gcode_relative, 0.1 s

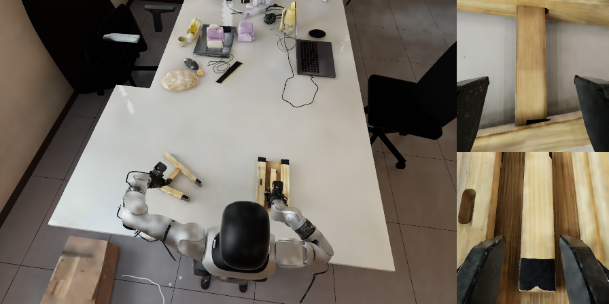R 289 -134 65, 76 0 -65, -1 -100 -1, 32. L 300 321 62, 54 -31 -78, -48 -88 1, 51. Camera -146 40 1057, 52 3 -86, 9 -100 3

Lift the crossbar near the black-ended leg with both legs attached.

T1 G91 G1 X2.2 Y-0.6 Z3.0 A-0.1 B-1.1 C-0.1 S31.0
T2 G91 G1 X4.3 Y-2.6 Z-7.1 A0.1 B0.2 C0.4 S52.1
